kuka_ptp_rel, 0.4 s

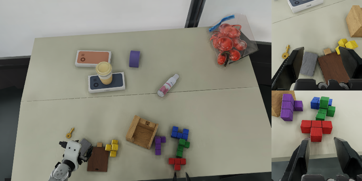R joints 56 -17 10 -34 11 -9 -4, 154 -172 34, 94 1 -34, 2 -100 2, 39. L joints 15 53 42 -46 -67 66 -9, 249 217 127, 78 -29 -56, -35 -94 -1, 60. Camera 48 -8 1058, 43 3 -90, 3 -100 -2

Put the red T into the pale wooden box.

R: PTP_REL {A1 -0.01, A2 1.49, A3 0.89, A4 4.11, A5 -1.45, A6 -4.15, A7 -0.28}
R: GRIP(37.6)
